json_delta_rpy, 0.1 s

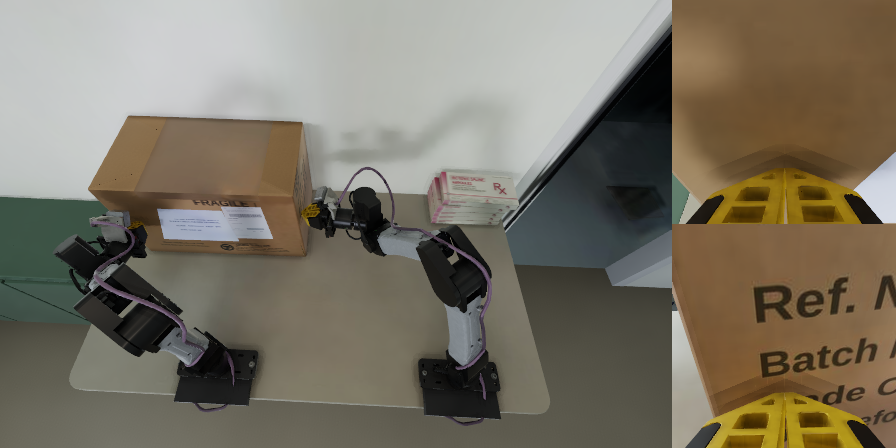R 367 106 184, 16 98 -12, 99 -16 0, 0. L 312 554 177, 95 -1 -30, -1 -100 -1, 0. Camera -128 6 938, 53 2 -85, 4 -100 1

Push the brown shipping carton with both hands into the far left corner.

{"right": {"position": {"x": 0.4, "y": 2.3, "z": 0.3}}, "left": {"position": {"x": 2.7, "y": 2.8, "z": -1.4}, "rotation": {"roll": 0.1, "pitch": 0.1, "yaw": 0.1}}}
